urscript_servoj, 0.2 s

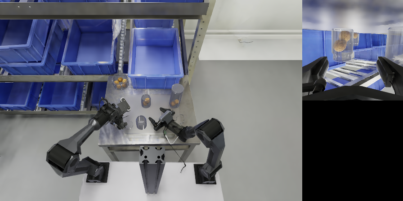R joints 36 106 -27 -9 -59 1, 318 -27 66, 69 68 -25, -71 71 -3, 78. L joints -28 76 -50 10 49 24, 271 191 114, 38 -5 -92, 77 56 29, 78. Camera -192 5 1004, 55 0 -84, 1 -100 0
servoj([0.6302, 1.8445, -0.4755, -0.1560, -1.0358, 0.0151]) # right
rq_move(2) # right
servoj([-0.4884, 1.3248, -0.8810, 0.1703, 0.8533, 0.4151]) # left
rq_move(1) # left

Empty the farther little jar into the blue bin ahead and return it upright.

servoj([0.5397, 1.9564, -0.7203, -0.2919, -0.9444, 0.1096]) # right
rq_move(0) # right
